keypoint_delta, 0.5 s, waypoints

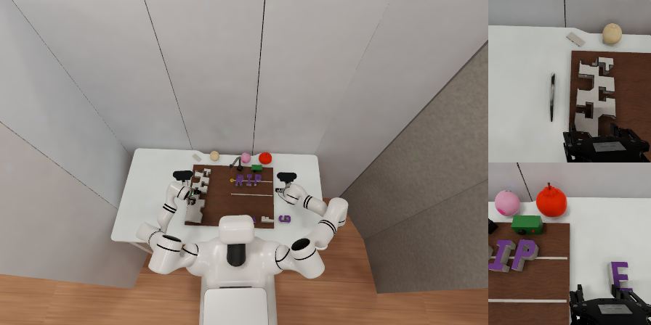R 240 1379 567, 2 90 43, 100 0 -3, 54. L -271 1345 533, -1 94 35, 100 0 4, 61. Camera 1452, 1 88 48, 100 -1 0

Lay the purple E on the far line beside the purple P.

R564502478495501498504502497 L500500500505500500496500500
